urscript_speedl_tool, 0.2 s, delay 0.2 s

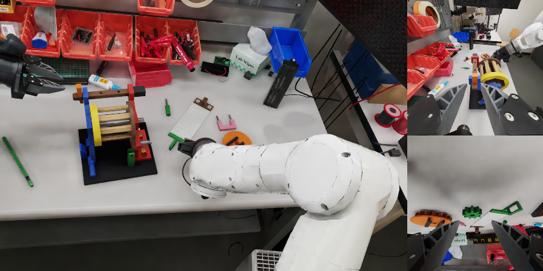R 149 810 579, 5 71 70, -99 -5 11, 61. L -228 633 580, 83 50 23, 28 -3 -96, 26. Camera 858, 15 79 60, 98 -18 0

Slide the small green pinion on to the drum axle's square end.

speedl(in_tool([0.001, 0.001, 0.001, -0.01, -0.03, 0.00]), a=5) # right
rq_move(65) # right
speedl(in_tool([0.000, 0.000, 0.000, 0.00, 0.00, 0.00]), a=5) # left
rq_move(177) # left
